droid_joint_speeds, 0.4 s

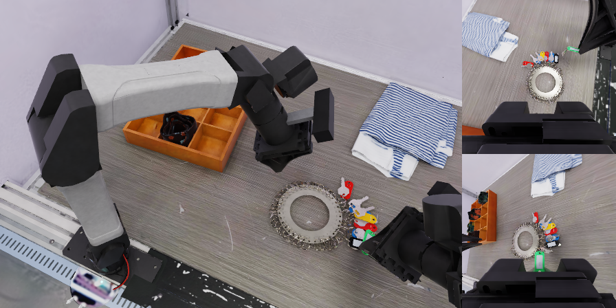R joints 35 50 37 -38 2 48, 177 -146 108, 53 34 -77, -9 -89 -45, 18. L joints -38 94 80 -52 19 34, 262 60 137, 11 -50 -86, -97 -23 1, 13. Camera -126 -3 719, 53 22 -82, 40 -92 1

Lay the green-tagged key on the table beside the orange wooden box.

[0.00, 0.01, 0.02, -0.02, 0.00, 0.00, 1.00, 0.39, -0.27, -0.19, -0.06, 0.15, 0.14, 0.81]
